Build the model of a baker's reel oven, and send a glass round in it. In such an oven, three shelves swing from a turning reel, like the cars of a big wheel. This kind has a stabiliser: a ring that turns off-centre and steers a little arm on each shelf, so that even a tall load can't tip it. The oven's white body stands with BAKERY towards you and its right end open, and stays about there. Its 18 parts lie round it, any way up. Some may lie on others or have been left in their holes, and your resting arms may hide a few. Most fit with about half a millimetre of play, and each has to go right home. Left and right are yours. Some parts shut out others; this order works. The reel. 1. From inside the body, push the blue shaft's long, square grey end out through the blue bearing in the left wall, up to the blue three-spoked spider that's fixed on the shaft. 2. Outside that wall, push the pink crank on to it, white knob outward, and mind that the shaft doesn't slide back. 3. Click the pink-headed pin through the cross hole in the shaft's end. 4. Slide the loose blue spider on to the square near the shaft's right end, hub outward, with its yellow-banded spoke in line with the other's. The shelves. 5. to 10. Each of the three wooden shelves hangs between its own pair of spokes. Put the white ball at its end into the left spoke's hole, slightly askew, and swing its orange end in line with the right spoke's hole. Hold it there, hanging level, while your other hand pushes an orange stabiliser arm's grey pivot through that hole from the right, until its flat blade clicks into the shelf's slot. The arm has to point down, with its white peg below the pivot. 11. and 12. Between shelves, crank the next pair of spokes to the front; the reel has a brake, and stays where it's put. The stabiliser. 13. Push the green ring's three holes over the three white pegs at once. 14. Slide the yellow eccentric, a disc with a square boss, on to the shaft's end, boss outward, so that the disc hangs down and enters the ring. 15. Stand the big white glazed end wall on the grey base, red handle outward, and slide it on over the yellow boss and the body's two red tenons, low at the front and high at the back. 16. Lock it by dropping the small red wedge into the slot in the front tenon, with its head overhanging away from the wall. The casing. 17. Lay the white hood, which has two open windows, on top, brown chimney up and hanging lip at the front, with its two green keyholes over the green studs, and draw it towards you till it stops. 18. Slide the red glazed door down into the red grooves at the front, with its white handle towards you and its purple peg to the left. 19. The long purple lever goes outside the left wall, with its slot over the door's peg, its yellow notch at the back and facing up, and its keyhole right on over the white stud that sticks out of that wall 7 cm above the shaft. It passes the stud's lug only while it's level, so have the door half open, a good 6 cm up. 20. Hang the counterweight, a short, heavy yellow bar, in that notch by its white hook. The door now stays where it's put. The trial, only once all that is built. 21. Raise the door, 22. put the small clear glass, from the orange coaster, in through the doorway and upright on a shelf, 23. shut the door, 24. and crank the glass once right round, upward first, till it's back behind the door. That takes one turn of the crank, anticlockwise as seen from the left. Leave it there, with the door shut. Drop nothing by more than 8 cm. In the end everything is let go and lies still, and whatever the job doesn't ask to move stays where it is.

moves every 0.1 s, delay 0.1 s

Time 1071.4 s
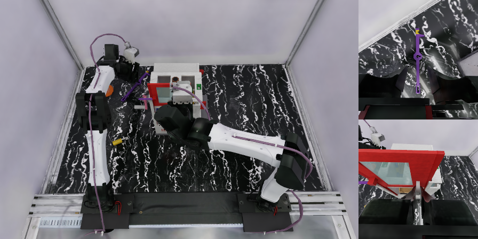C558 R500672375503525597600495498010 L438722451538571559585498448056

R494538502500499501491
R494528502
R495527502499499499491
R495527502
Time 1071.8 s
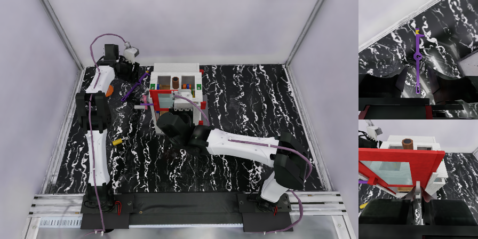C558 R500681375502524597600497499010 L438722451538571559585498448056

R496530502499499497491
R497531502498499496491
R496524502498500497491
R497520502499500497491
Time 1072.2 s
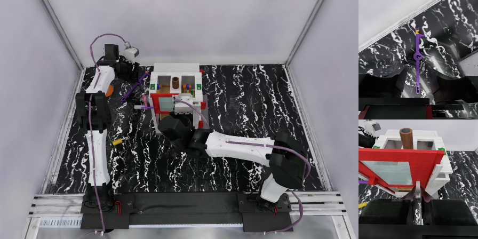C558 R500686375502525597600497499010 L438722451538571559585498448056

R497519502
R498521501
R498521501
R499521501
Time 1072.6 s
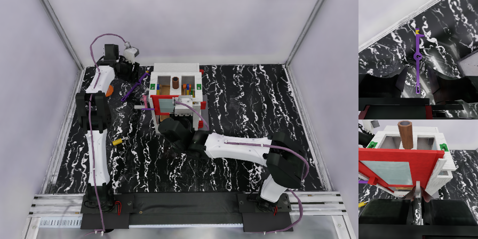C558 R500689375502525597600497499010 L438722451538571559585498448056

R499520502498500497491
R499518502498500497491
R499516501498500497491
R499516501498500497491
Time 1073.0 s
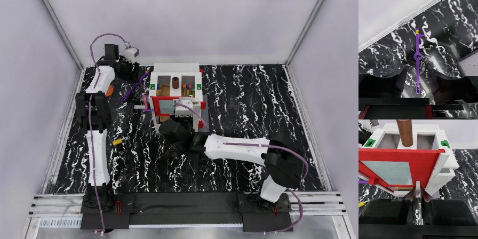C558 R500690375501524597600497499010 L438722451538571559585498448056

R499516501498500497491
R499515501498500497491
R499515501498500496491
R499513501498500497491
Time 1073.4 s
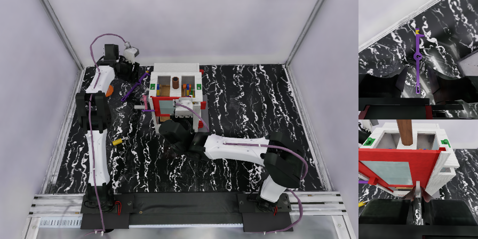C558 R500691375501525597600497499010 L438722451538571559585498448056

R500508501
R500503501
hold
hold
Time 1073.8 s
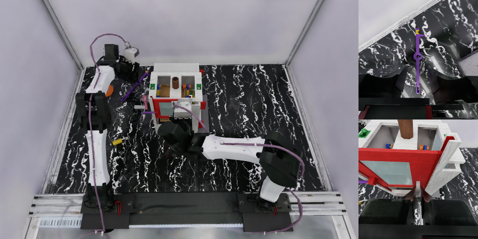C558 R500694375502526597600495499010 L438722451538571559585498448056

L503511508502499500500
L506520514504499499500
L506524516505498499500
L507531512502499499500
L508532506
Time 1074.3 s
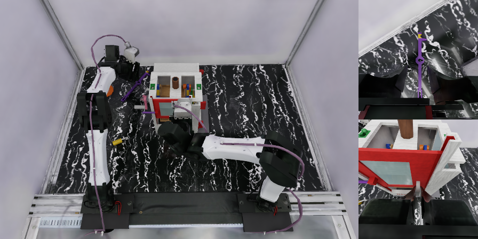C558 R500694375502526597600495499010 L438724455538568563586500448056

L509531503498500500500
L509528501497500501500
L509525499497500501500
L507519499
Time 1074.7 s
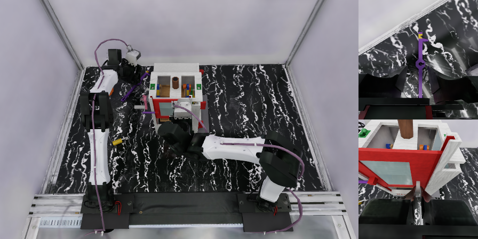C558 R500694375502526597600495499010 L439730456538568562586499448056

L506515501
L505514502
L505516502498499501500
L505518501
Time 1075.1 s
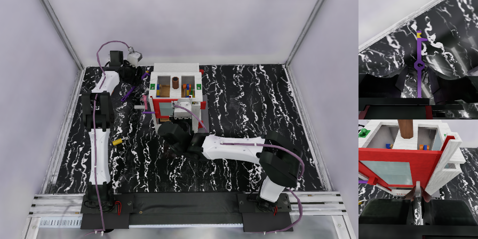C558 R500694375502526597600495499010 L440733457539568562585499448056

L505515501
L504510499
L504505500
L503504500
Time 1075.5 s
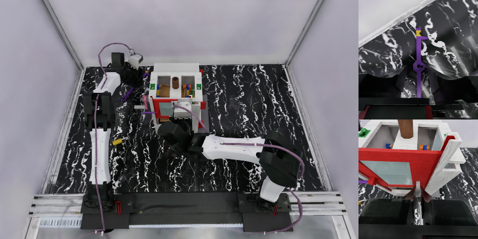C558 R500694375502526597600495499010 L440736457539569561585498448056

L503504500
L503504500
L503503500
L503504500
L501504500
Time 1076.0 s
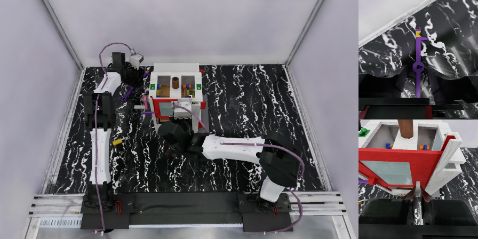C558 R500694375502526597600495499010 L441736457538569561586499448056

L500504499
L499504499
L499503499
L499503499
L499503499
L499503498
L499503498
L499503498
L499503498499500500460
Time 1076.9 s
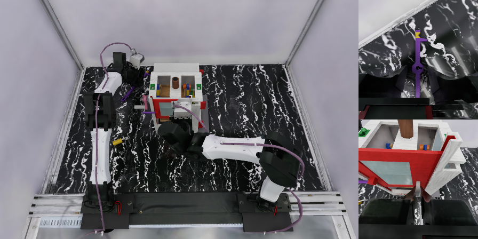C558 R500694375502526597600495499010 L441736457538569561586499449056

L499503498499500500460
L499503498499500500460
L498503498499500500471
L499503498499500500471
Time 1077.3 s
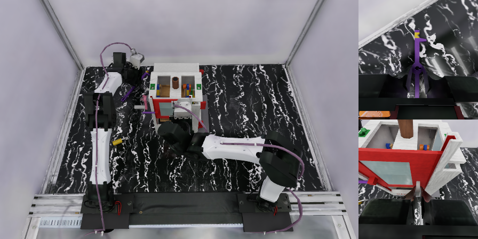C558 R500694375502526597600495499010 L442736457538569561586498449030

L498503498499500500471
L499503498
L499503498
L499503498
L499503498
L499503498
L499503498
L500503498
L500503498
L501503498
L500503498
L500503498
L500503498
L500502498
L499493491497500500490
L498484484496501500490
L497470484498501500490
L496456485500500500490
L497457490
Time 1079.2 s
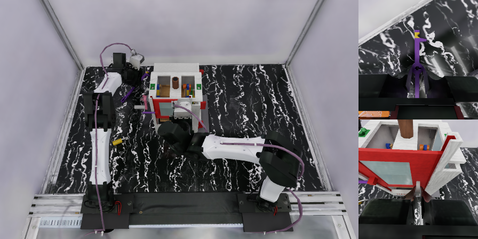C558 R500694375502526597600495499010 L442736455538570560586498449030

L497458495
L497459501505500500490
L498460503506500500490
L497460503506500500490
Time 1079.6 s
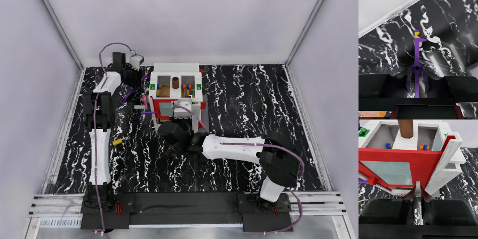C558 R500694375502526597600495499010 L442736452538573557586496449030

L497460503506500500490
L498461505506500500490
L498464507507500500490
L499473508507500500490
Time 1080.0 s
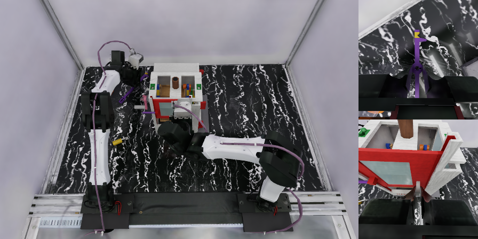C558 R500694375502526597600495499010 L441731451538573557586496449030

L500484508505500500490
L500494507503500500490
L500499506
L500501505
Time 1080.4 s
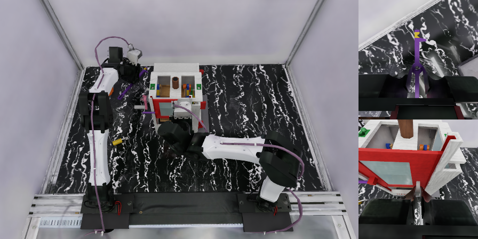C558 R500694375502526597600495499010 L441725452538570560586498449030

L500505503
L500507502
L500507501
L500507501
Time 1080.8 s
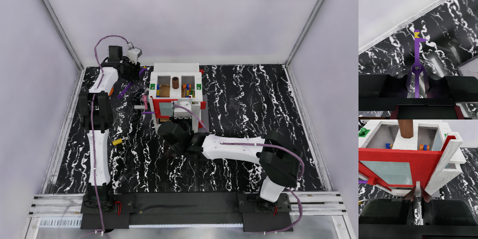C558 R500694375502526597600495499010 L441723453538569561586499448030

L500507501
L500508501
L500508500
L500507500
L500506499
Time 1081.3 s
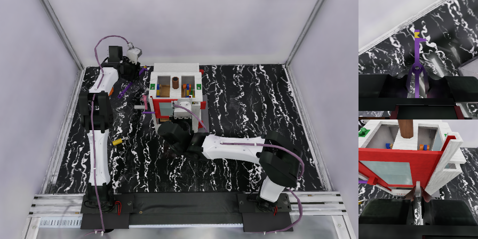C558 R500694375502526597600495499010 L441724454538569562586499448030

L500503499
hold
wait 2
L503487501502497492490
L506474503505493485490
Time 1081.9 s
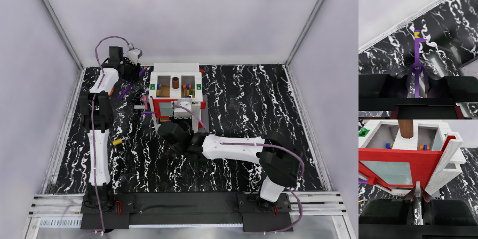C558 R500694375502526597600495499010 L441725454538569561586499449030

L509462503507490478490
L511451499508489474490
L511430493510489471490
L511415488512490470490
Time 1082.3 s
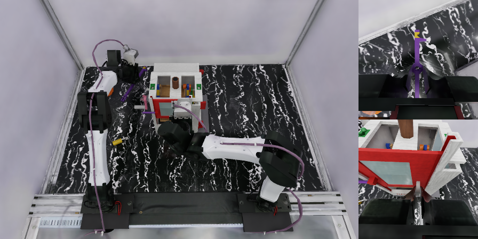C558 R500694375502526597600495499010 L441725453541564565589486458030

L510424490511493477490
L509427484510494477490
L509435478508495476490
L510446465504495472490
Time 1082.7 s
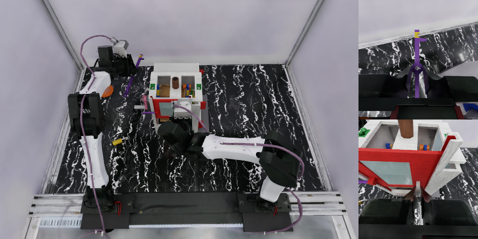C558 R500694375502526597600495499010 L442708451546548575589471464030

L508443463504495470490
L509443467505496469490
L510446470505497468490
L512455472503498468490
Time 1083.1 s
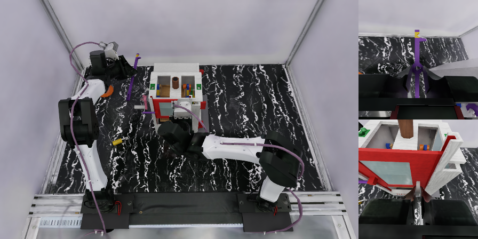C558 R500694375502526597600495499010 L443698441550536579581450471030

L513464472501500468490
L513470473499501469490
L513471473499502469490
L512471472499503470490
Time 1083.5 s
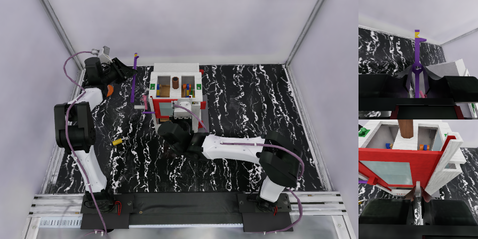C558 R500694375502526597600495499010 L445694435555523580565428475030

L512470471498503470490
L512470469498505470490
L511470467497506470490
L510472463497507471490
